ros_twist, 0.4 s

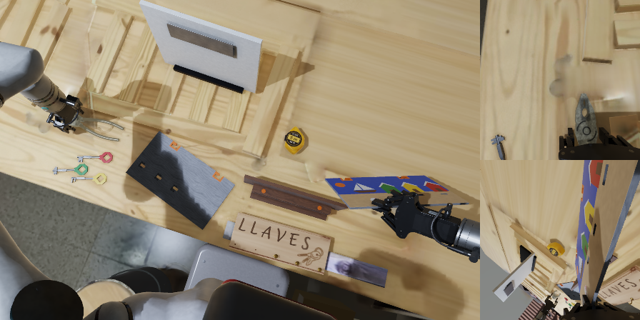R 308 -191 176, 15 80 -58, -79 -25 -55, 5. L 310 556 18, 0 17 -98, 100 0 0, 46. Camera 173 51 794, 21 7 -97, 32 -95 0

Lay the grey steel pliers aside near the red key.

right_twist: {linear: {x: 0.058, y: -0.024, z: 0.036}, angular: {x: -0.32, y: 0.63, z: 0.01}}
right_gripper: {position: 0.000}
left_twist: {linear: {x: 0.001, y: 0.002, z: 0.000}, angular: {x: 0.00, y: 0.00, z: 0.01}}
left_gripper: {position: 0.049}
